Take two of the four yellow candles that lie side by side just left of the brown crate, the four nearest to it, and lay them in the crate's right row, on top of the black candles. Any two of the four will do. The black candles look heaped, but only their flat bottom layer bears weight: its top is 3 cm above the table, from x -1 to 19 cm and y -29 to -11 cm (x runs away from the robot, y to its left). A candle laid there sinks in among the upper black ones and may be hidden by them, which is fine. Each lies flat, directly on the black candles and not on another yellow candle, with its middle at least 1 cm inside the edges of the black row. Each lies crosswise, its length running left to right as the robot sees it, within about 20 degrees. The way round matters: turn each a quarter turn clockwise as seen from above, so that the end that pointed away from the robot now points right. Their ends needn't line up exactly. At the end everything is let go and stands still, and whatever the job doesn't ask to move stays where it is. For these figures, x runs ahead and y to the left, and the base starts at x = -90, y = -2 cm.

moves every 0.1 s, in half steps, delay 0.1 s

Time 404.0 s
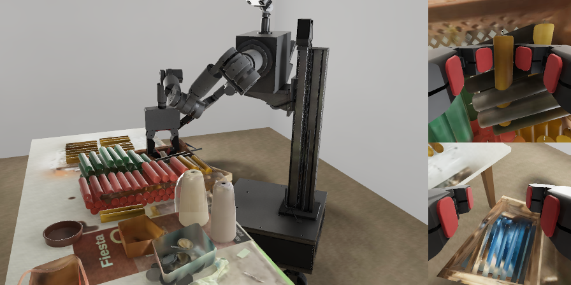C520 R448697879431566529539500592106e589641831 L431701742495599513596501529003e461604664 E544548

L500496500500500500524
L500496500500500500506
L500496500500500500518
L500494500500500500513
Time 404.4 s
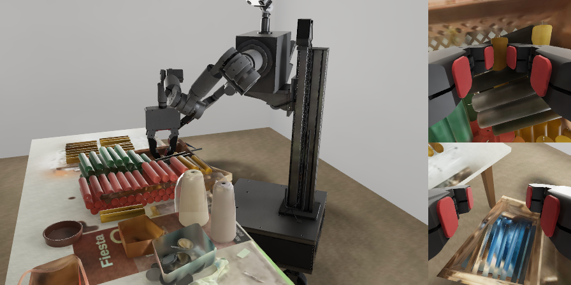C520 R448697879431566529539500592106e589641831 L431700742495599514596501529032e462604664 E544548

L500490500500500500512
L502490501500500500518
L500484500
L500478500
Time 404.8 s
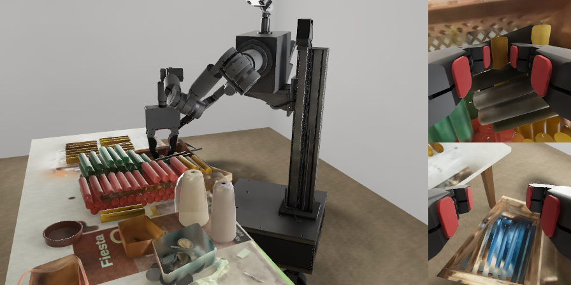C520 R448697879431566529539500592106e589641831 L431698742495599513596501529050e461603664 E544548

L500474500500500500540
L500474500500500500540
L500476500501500498529
L500476500500500500517
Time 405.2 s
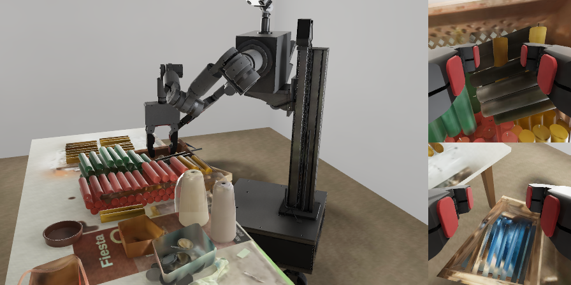C520 R448697879431566529539500592106e589641831 L431694741495599513596501529094e460602665 E544548

L502474501500500500507
L500474500
L500476500
L500476500
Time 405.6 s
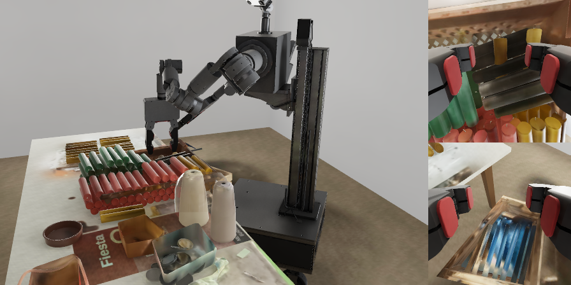C520 R448697879431566529539500592106e589641831 L431688741495599513596501529106e459599665 E544548

L500474500
L500474500
L502476501
L500476500
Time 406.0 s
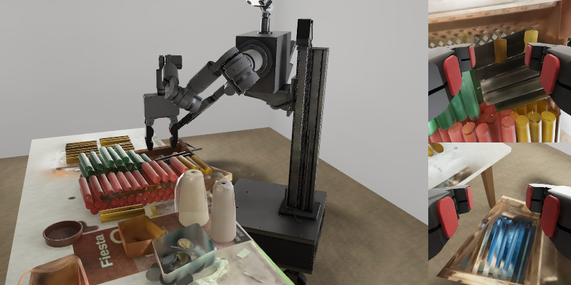C520 R448697879431566529539500592106e589641831 L431683741495599513596501529106e458597666 E544548

L500486500e491484496
L500496500e492490494
hold
hold
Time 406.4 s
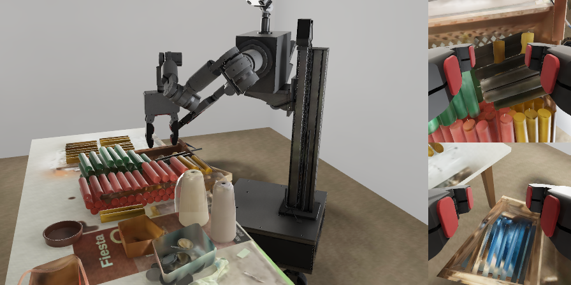C520 R448697879431566529539500592106e589641831 L432680742495599514596500529106e457595666 E544548

hold
hold
hold
hold
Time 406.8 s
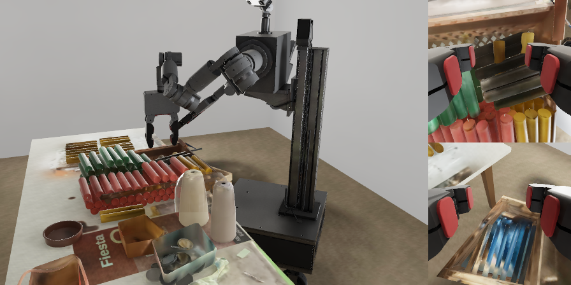C520 R448697879431566529539500592106e589641831 L432680742495599514596500529106e457595666 E544548

hold
hold
hold
hold
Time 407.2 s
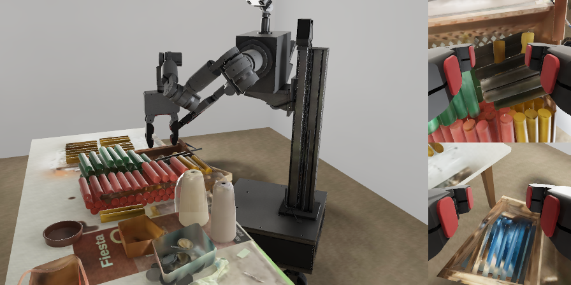C520 R448697879431566529539500592106e589641831 L432680742495599514596500529106e457595666 E544548

hold
hold
hold
hold
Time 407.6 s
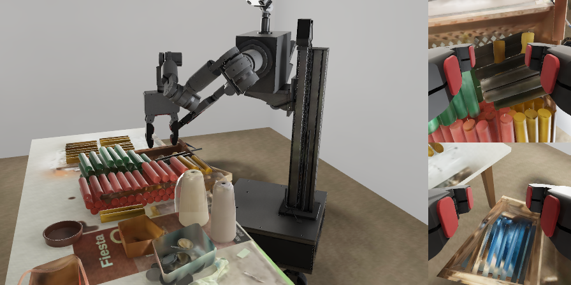C520 R448697879431566529539500592106e589641831 L432680742495599514596500529106e457595666 E544548

done
